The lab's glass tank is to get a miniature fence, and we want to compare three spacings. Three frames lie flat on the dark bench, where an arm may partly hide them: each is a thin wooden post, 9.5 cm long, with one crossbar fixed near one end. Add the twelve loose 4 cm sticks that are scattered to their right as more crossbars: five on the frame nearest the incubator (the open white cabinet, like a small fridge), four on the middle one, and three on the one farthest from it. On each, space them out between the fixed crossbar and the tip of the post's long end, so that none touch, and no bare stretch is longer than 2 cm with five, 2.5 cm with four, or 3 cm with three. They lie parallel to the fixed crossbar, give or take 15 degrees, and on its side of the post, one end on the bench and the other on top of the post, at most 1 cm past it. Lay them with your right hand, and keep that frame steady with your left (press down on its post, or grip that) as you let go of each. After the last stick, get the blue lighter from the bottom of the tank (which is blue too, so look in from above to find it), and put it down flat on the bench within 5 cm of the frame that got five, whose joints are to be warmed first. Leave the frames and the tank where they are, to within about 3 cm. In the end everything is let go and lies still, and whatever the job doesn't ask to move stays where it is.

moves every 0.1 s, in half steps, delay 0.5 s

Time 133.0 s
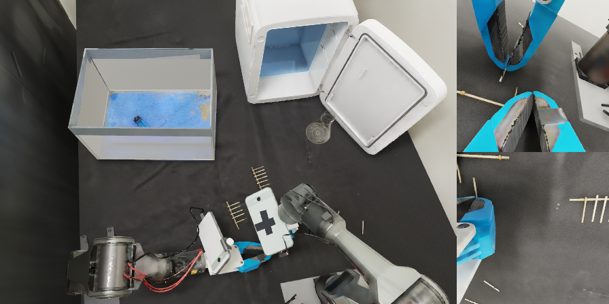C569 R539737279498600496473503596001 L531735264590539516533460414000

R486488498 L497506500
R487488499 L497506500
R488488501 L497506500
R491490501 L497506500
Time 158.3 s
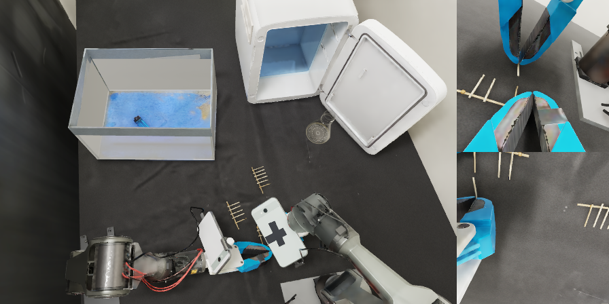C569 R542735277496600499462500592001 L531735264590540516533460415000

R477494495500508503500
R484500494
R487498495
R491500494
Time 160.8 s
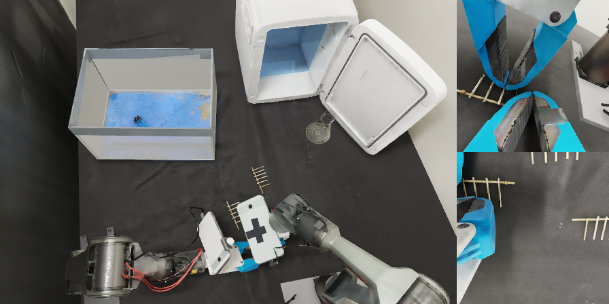C569 R533738276495600498474501596001 L531735264590540516533460415000

hold
hold
hold
hold
hold
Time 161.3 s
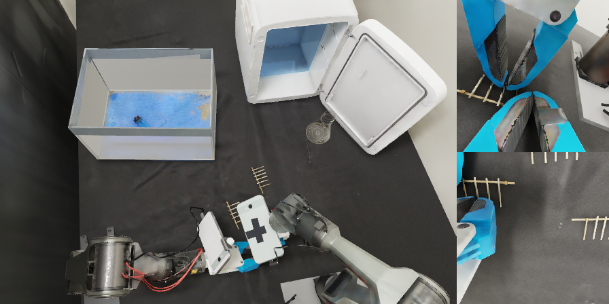C569 R533738276495600498474501596010 L531735264590540516533460415000

R497494502501500502500
R496490505503500505500
R507484507507506507500
R521480509510512507500
R537468518516510513500
R546458526522506514500
R516452533518508514500
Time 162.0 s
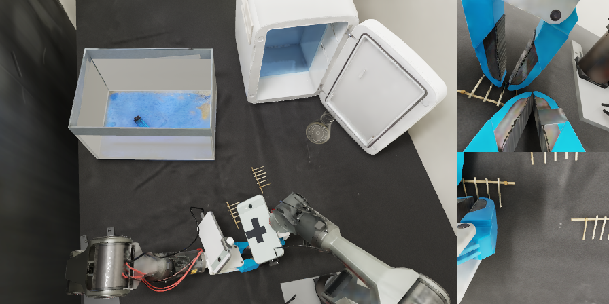C569 R533737276494600499474500596007 L531735264590540516533460415000

R484450536512512514500
R470462531506512513500
R458456535505516514500 L502498499
R453454538504520517500 L502494499500500497500
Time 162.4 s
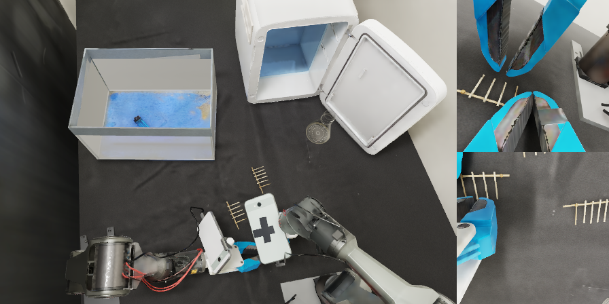C569 R536731279486599509480488597007 L531735264590540516533460415000

R448450541504522517500 L504494499
R448448541503522518500 L504490499
R448448541502522516500 L506488501501500494500
R447448540502522516500 L507486500
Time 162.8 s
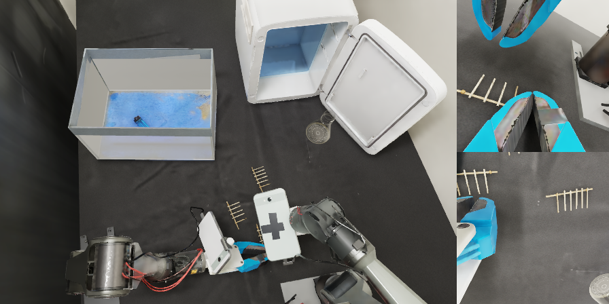C569 R532722285479596516487481597007 L531735264590540516533460415000

R447448540500522517500 L508484501501500494500
R446446541501522519500 L510482500503500493500
R447448540501520519500 L511480502501500492500
R445448539501520519500 L511476502501500492500
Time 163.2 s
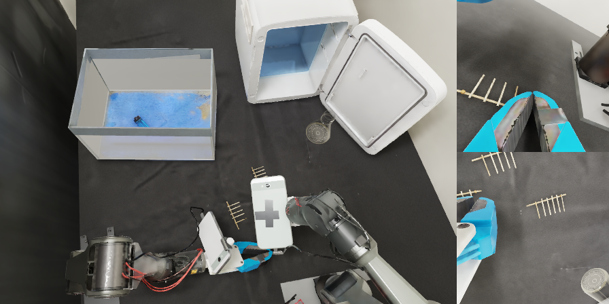C569 R524714291472594521499478598007 L531735264590540516533460415000

R442450539501520519500 L512474504500500490500
R439450538499520520500 L514472502502500489500
R432454539498518521500 L516470501502500489500
R425456539499518523500 L516466501502500489500
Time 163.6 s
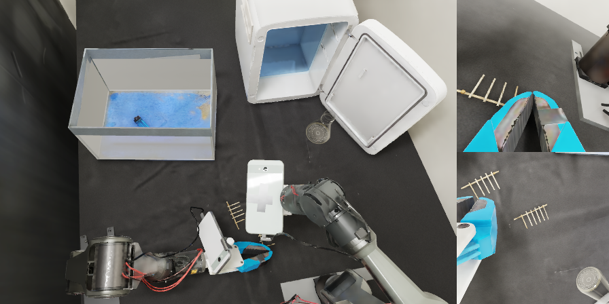C569 R515703298465590527515477596007 L531735264590540516533460415000

R423458537499518523500 L516464501502500486500
R418460536500518524500 L516462501502500486500
R413460537500518524500 L518458502502500486500
R411462536499516526500 L518456502502500486500
